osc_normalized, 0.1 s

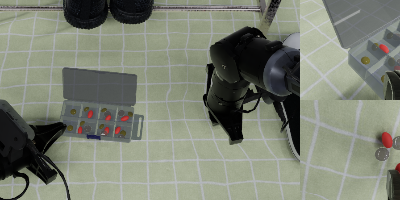R 292 -146 28, -2 -2 -100, -98 -20 3, 9. L 270 144 31, 61 -65 -45, -72 -69 1, 0. Camera 12 -1 714, 42 -3 -91, -1 -100 2

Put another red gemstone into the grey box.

[-0.001, -0.002, -0.002, 0.000, 0.000, 0.000, 1.00, -0.001, 0.000, 0.002, 0.000, 0.000, 0.000, 1.00]
